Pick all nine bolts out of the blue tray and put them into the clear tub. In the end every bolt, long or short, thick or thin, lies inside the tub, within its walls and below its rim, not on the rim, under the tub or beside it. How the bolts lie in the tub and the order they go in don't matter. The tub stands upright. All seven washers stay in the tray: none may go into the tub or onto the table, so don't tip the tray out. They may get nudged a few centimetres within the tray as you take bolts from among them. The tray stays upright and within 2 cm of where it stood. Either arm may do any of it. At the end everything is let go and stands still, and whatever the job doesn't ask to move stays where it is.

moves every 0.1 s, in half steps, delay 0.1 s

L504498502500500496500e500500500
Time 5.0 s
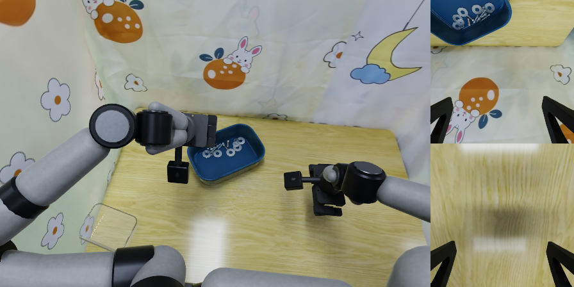C557 R569678315499600500509500600089e620592258 L484630342504581559400499509089e414606262

L517490506501498486500e500500500
L535478512503496472500e500500500
L550464521506492457500e500500500
L561448528506492445500e500500500
L562428536511492436500e500500500
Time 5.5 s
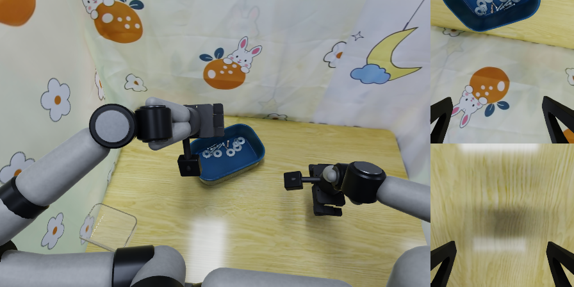C557 R569678315499600500509500600089e620592258 L492625345520576561403522505089e414606262

L557412542517490432500e500500500
L543394548521488431500e500500500
L525384548525486433500e500500500
L507374548531486432500e500500500
L490378543534486438500e500500500
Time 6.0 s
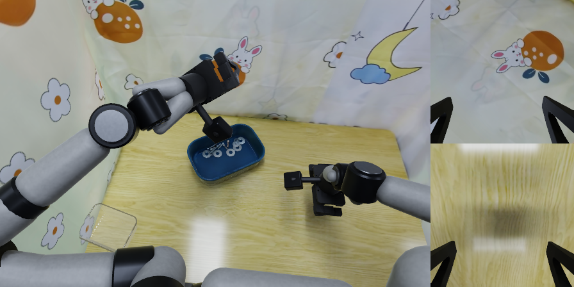C557 R569678315499600500509500600089e620592258 L503599357550541576431572507089e414606262

L475386535533486446500e500498500
L466396524531486454500e500500500
L463412516526486463500e500500500
L469436509521488472500e500500500
L480462504512494483500e500500500
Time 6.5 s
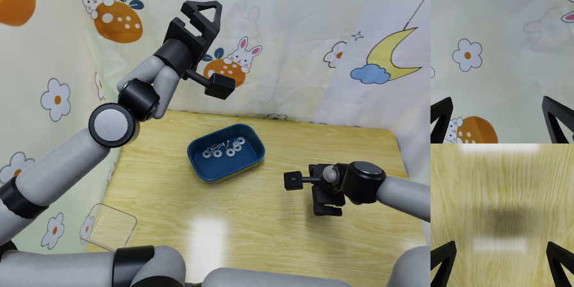C557 R569678315499600500509500600089e620592258 L496574364549497587464591523089e414606262

L490488501503498494500e500500500
L496498500
hold
L500494498
L500496498
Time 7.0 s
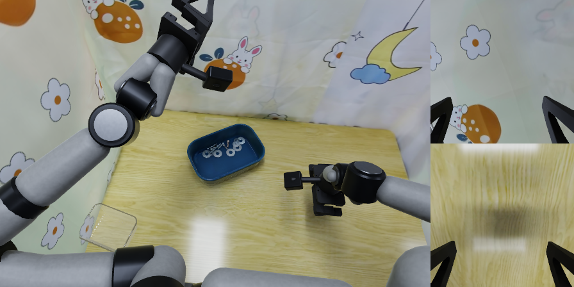C557 R569678315499600500509500600089e620592258 L494571364547492588468591525089e413606262

hold
hold
R482490516502484500460
R463480534506468497460
R449478548508460497460
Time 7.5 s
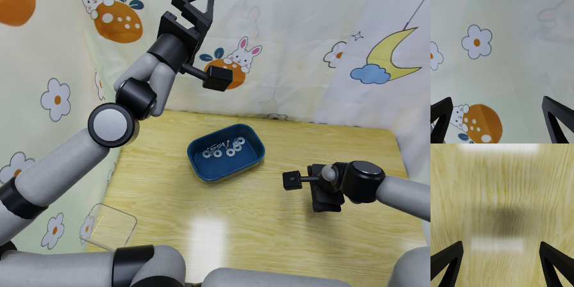C557 R567677317499600501502499600065e620592259 L494571364547492588468591525089e413606262

R448486546508462497468
R448494544506462497484e475490547
R448498544506460495495e471490547
R447494550508460497500
R445494550510460497500
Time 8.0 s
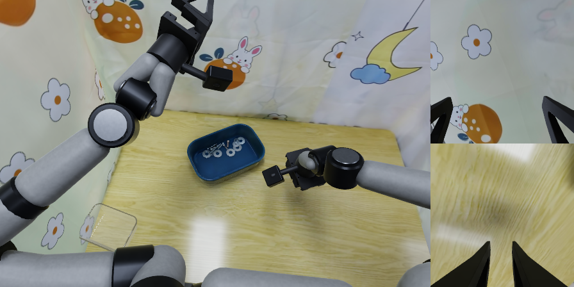C557 R555675328500600507469493595021e615591269 L494571364547492588468591525089e413606262

R446498546506460495500
R447496550508460495500
R447496550508462497500
R449496550508462497500
R449496548508462497500
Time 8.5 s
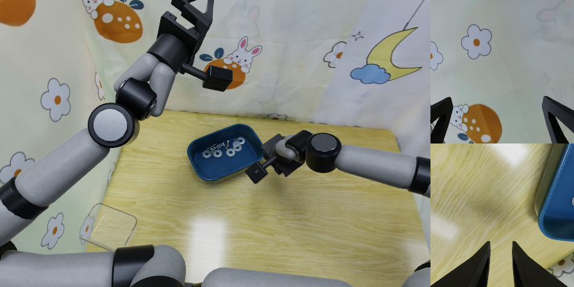C557 R542675339499599513439489578021e608594279 L494571364547492588468591525089e413606262

R447496548508460497500
R447496548508460495500
R447496548508462495500
R445498548506462497500
R445498548506462497500
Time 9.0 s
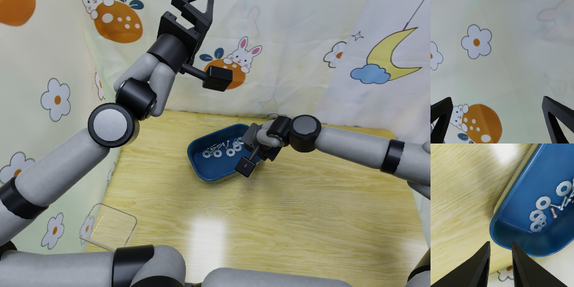C557 R531675350497598518418487555021e601597288 L494571364547492588468591525089e413606262

R447498548508462497500
R444500542508460497500
R440504544508460499500
R444506542506464499500
R461506526504478500500
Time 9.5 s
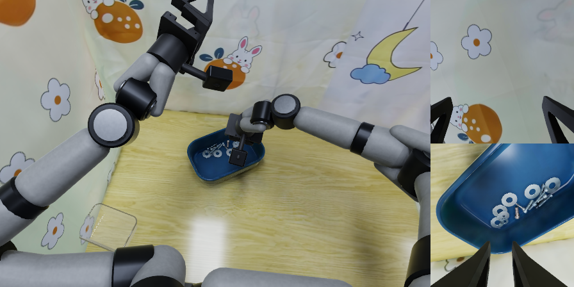C557 R518675363494597523403489521021e589601297 L494571364547492588468591525089e413606262

R472514519502486502500
R478522518502488502500
R482524518500490500500
R481518512500492500500
R483508510
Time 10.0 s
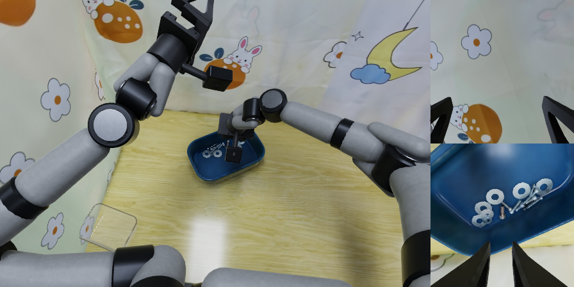C557 R513679368492597524401490509021e581604301 L494571364547492588468591525089e413606262

R490510505
R494514505
R496514504
R496510502
R496508502
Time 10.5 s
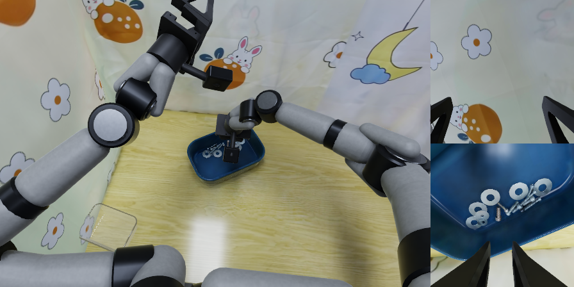C557 R512682369492597524401490509021e578606302 L494571364547492588468591525089e413606262

R496508504
R496510502
R496506502
R496502500
hold
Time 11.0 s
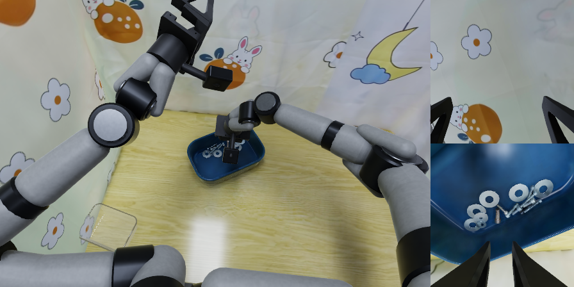C557 R511684369492597524401490508021e578607302 L494571364547492588468591525089e413606262

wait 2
R505506512504500502494
R515510525508500503494
R516522522506502501500
R508528515
R501526508
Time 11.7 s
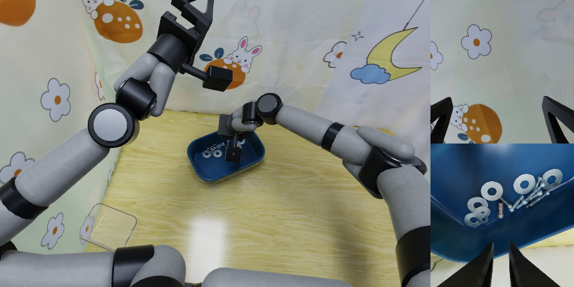C557 R514687373491596528401488508015e577608302 L494571364547492588468591525089e413606262

R492518505
R494514505
R496514504
R496514502
R496510504
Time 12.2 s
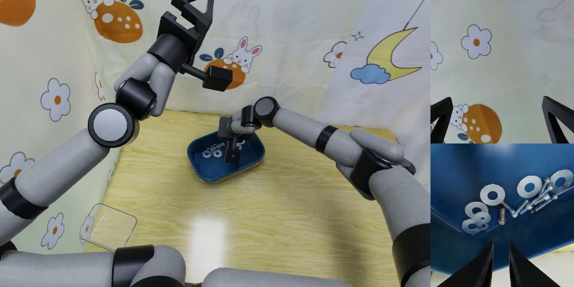C557 R513691374491596528401488509015e575611302 L494571364547492588468591525089e413606262

R498510502
R498510502
R498510502
R498506502
hold
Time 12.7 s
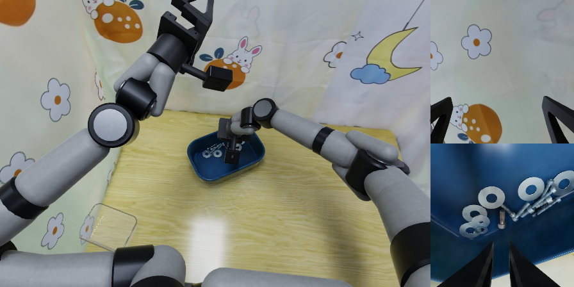C557 R513694375491596528401488509015e573612303 L494571364547492588468591525089e413606262

hold
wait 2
R499518506
R497534510500502500500
R495544509
R491544507498502502500
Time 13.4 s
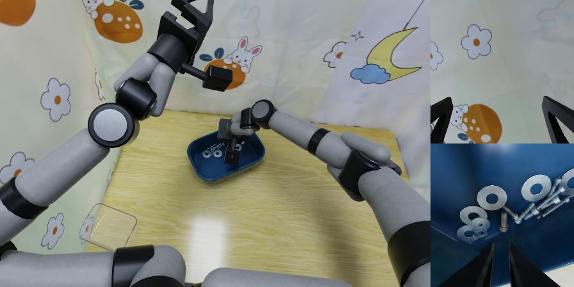C557 R513698377491596528401488509015e570614303 L494571364547492588468591525089e413606262

R489534507
R490528505
R490520503
R494514503
R496508500
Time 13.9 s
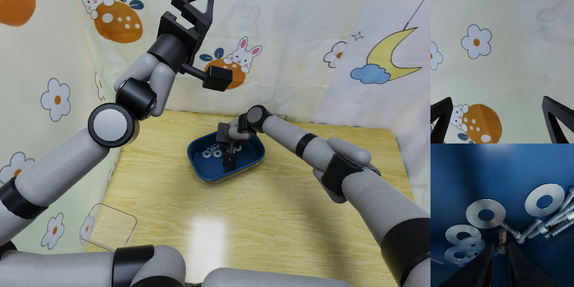C557 R512705379491596528401488510015e564618304 L494571364547492588468591525089e413606262

R498504500
R498502500500500500485
R498502500500500500485
R498500500500500500491
R500500500500500500491
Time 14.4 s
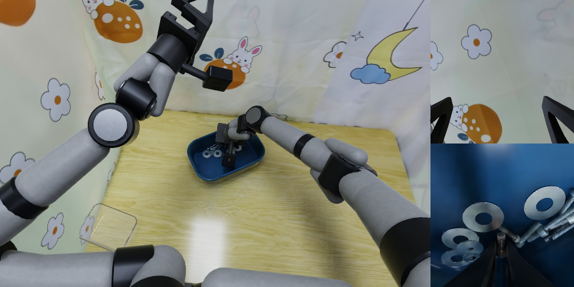C557 R512706379491596528401488510010e563618304 L494571364547492588468591525089e413606262

R500500498500500500491
R506498497
R512496495
R515462486
R514428480
R518396484
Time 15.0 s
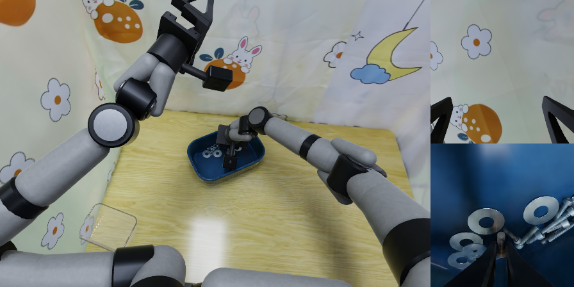C557 R512702376489596526401486510010e568617303 L494571364547492588468591525089e413606262

R524388481
R525434487
R520476500
R512504501
R508506497
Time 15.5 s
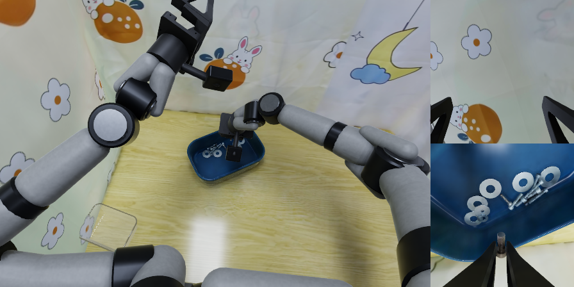C557 R514685373489595528401486509010e579608301 L494571364547492588468591525089e413606262

R506504497
R506504497
R506502501
hold
hold
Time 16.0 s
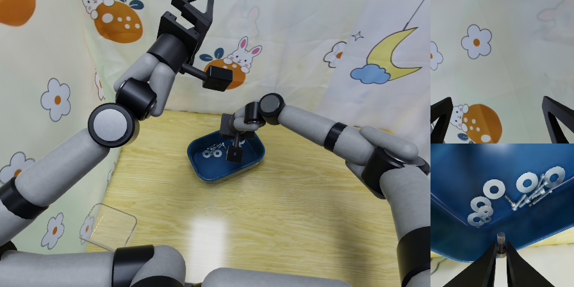C557 R515686373490596528401487510010e579608301 L494571364547492588468591525089e413606262

hold
R478500482498502502491
R458500464
R442502450497500506491
R440502450495502507491
R445502451495504507491
R443500452495502507491
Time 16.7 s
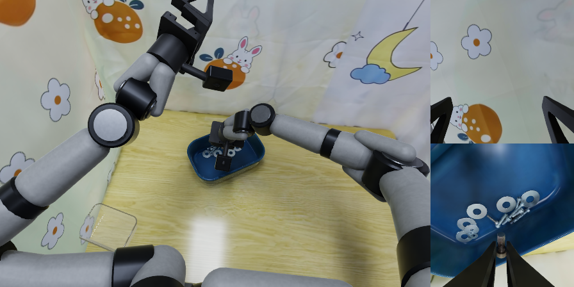C557 R506686364489596526402485513010e579609301 L494571364547492588468591525089e413606262

R438500450495500507491
R441500452496502504491
R440502450496502504491
R440500448495502507491
R440500450495502507491
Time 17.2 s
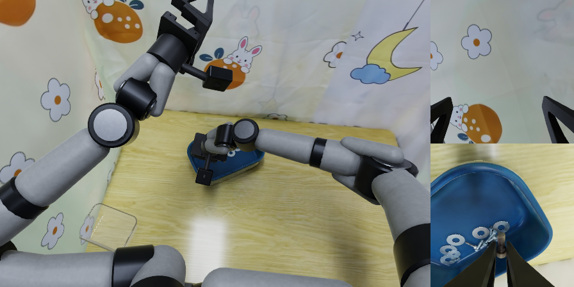C557 R492687353486596524403482517010e576613301 L494571364547492588468591525089e413606262

R440500450495502507491
R438500448495502507491
R440500448495502507491
R440498450495500507491
R440498450495500507491
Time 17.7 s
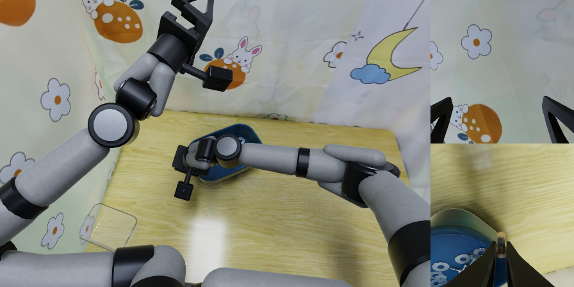C557 R479687342482596521405478520010e571617301 L494571364547492588468591525089e413606262

R440498450497502506491
R438498446497502506491
R438498448494502505491
R439496452497502506491
R439496452497502506491
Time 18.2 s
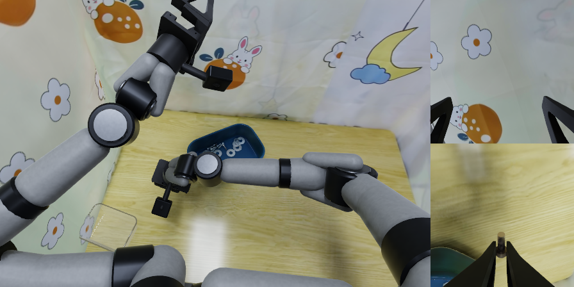C557 R465687329479596517406475524010e564621301 L494571364547492588468591525089e413606262

R443500454496502504491
R443498456496502504491
R441498454497502506491
R443498454497502506491
R443498454497502506491
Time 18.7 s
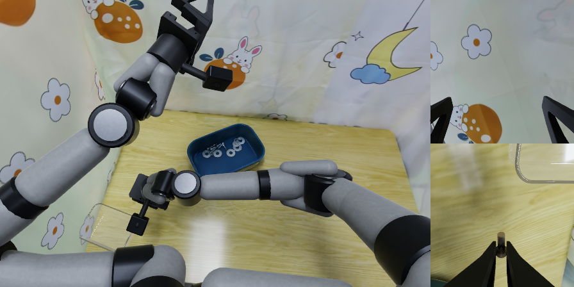C557 R452687317475596514408472527010e554625300 L494571364547492588468591525089e413606262

R441498456499502506491
R441498454499502506491
R443496458497502506491
R450494465497502506491
R459494472
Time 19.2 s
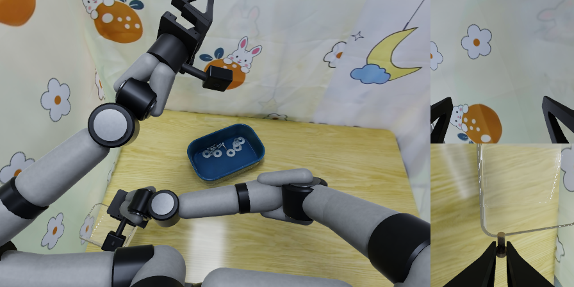C557 R440688306472595511410470530010e544629298 L494571364547492588468591525089e413606262

R476496484
R479494488
R479496490500502502491
R479498488
R481496490
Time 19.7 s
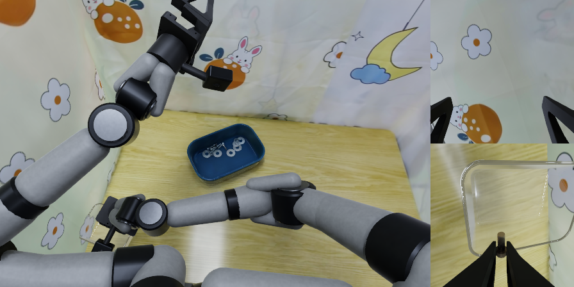C557 R434688302471595511410469531010e539630296 L494571364547492588468591525089e413606262

R485498492
R489498493
R489496495
R487496495500502504491e495512492
R489498495e495516490
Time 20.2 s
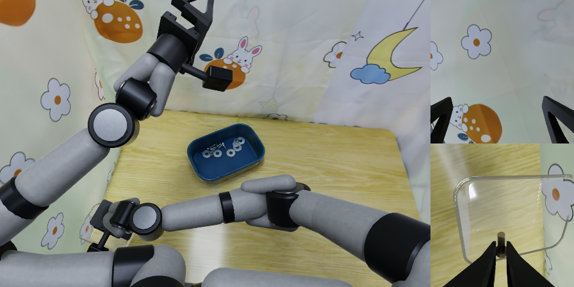C557 R432687300471595511410469531010e536630295 L494571364547492588468591525089e413606262

R491500495
R496500498
R496498500
R496498502
R496498502
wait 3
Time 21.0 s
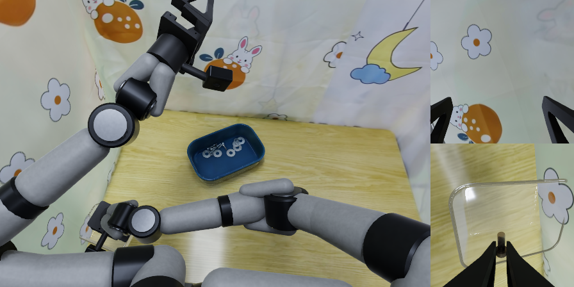C557 R431687299470595511411468532010e535632293 L494571364547492588468591525089e413606262

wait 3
R496518504
R491538507
R488546505
R488538503
R484522502
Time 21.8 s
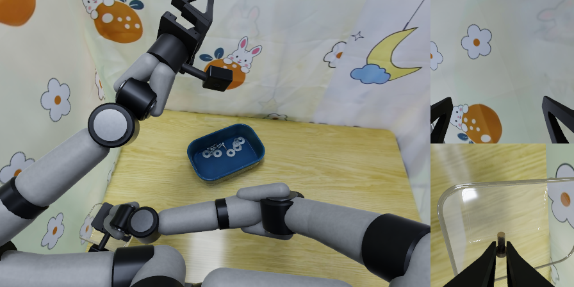C557 R430695301471595511411469533010e533634292 L494571364547492588468591525089e413606262

R488510499
R490508499
R492512501e497518488
R492514501e497520486
R494512499
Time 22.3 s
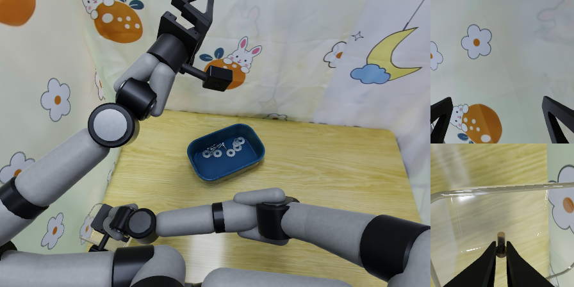C557 R428699301470595512411468532010e532636290 L494571364547492588468591525089e413606262

R498510504
R496506502
R492504501
R492506503
R494502503e499516490
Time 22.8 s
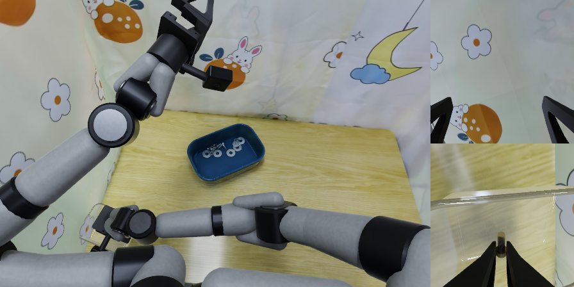C557 R428702301471595511411469533010e531638288 L494571364547492588468591525089e413606262

R494498501500498502514e501516492
R500500498498498500510
R500502498498498500508
R502500500
hold
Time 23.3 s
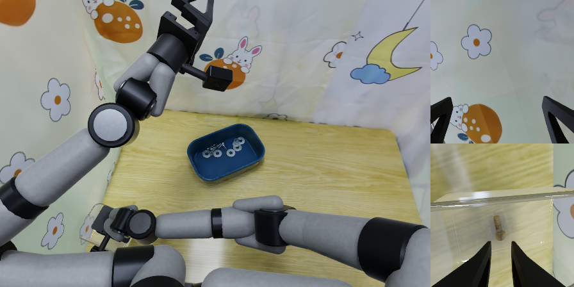C557 R427702302470595511411468531019e531639287 L494571364547492588468591525089e413606262

hold
hold
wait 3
R512472501
R524442501
R538438516502498496500
